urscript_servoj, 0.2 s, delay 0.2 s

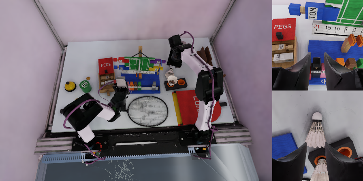R joints 14 116 98 -47 13 29, 452 -214 104, 46 -11 -88, -32 -95 -4, 33. L joints -49 98 24 72 -45 -5, 335 108 128, 100 -6 -3, -6 -100 5, 23. Camera -184 38 978, 47 -1 -88, -4 -100 -2
servoj([0.2409, 2.0304, 1.7045, -0.8208, 0.2277, 0.5031]) # right
rq_move(157) # right
servoj([-0.8482, 1.7112, 0.4118, 1.2491, -0.7884, -0.0876]) # left
rq_move(189) # left

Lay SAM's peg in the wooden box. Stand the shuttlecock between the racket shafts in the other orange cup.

servoj([0.2157, 2.1972, 1.8890, -0.9549, 0.1989, 0.5128]) # right
rq_move(160) # right
servoj([-0.8482, 1.7112, 0.4093, 1.2491, -0.7884, -0.0876]) # left
rq_move(191) # left
